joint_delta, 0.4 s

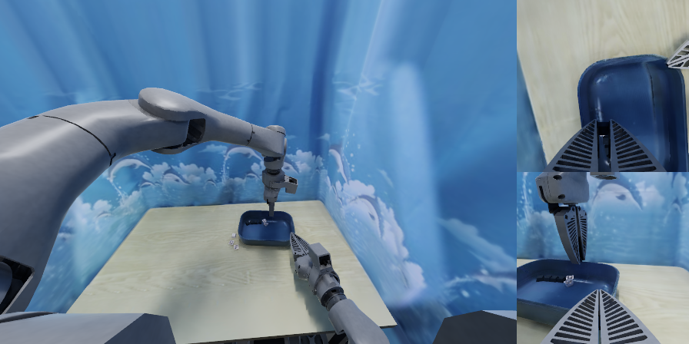R joints -123 -3 -9 -130 -6 -3 4, 270 -110 62, 94 22 -26, 23 -97 0, 0. L joints -31 5 115 -79 -46 53 -50, 386 -33 80, 8 -1 -100, -98 16 -8, 15. Base. Camera -120 24 602, 86 1 -51, 0 -100 -1

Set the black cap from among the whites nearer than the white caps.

L499500500499496503498497 B500500500
